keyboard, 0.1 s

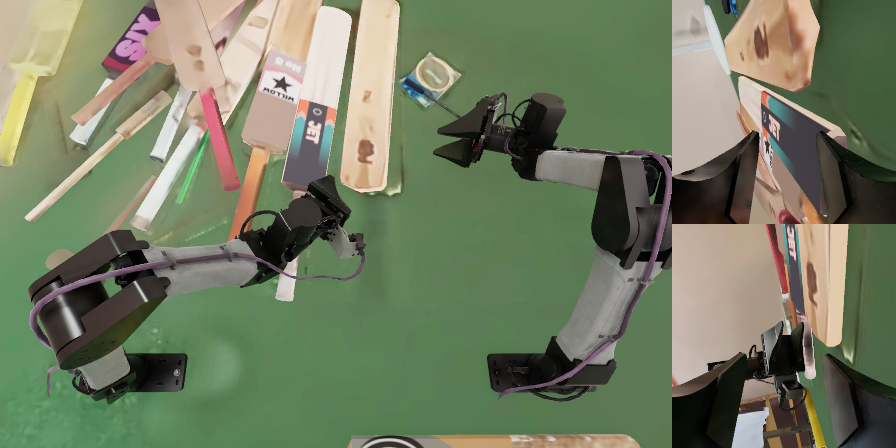R 235 640 416, -93 16 33, 11 98 -16, 63. L -17 667 310, 56 44 70, -28 90 -34, 47. Camera 731, 0 95 33, 100 0 0

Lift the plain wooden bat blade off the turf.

R> a1 s1 x1 L> x1
